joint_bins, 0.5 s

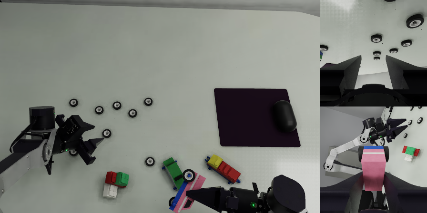R joints 25 57 11 37 -56 -113, 160 -52 210, 14 99 -9, 24 -12 -96, 31. L joints 3 92 40 -4 33 41, 346 213 67, 49 -52 -70, 74 67 2, 46. Camera 23 16 885, 46 2 -89, 5 -100 1

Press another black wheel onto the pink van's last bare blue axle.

128 128 128 128 128 128 48 129 140 125 143 125 124 135
